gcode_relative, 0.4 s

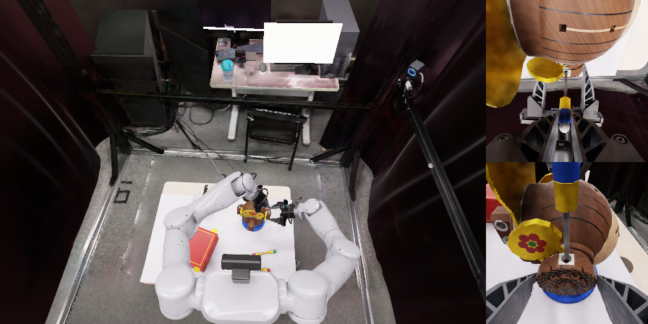R 445 -130 162, 13 83 -55, 99 -16 -1, 58. L 447 -117 260, -6 -54 -84, 100 -7 -3, 11. Camera -105 -16 1518, 54 3 -84, 4 -100 -1

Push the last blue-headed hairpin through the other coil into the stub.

T1 G91 G1 X0.0 Y0.0 Z0.0 A0.0 B0.0 C0.0 S16.2
T2 G91 G1 X0.2 Y0.0 Z-8.3 A0.0 B0.0 C0.0 S0.0
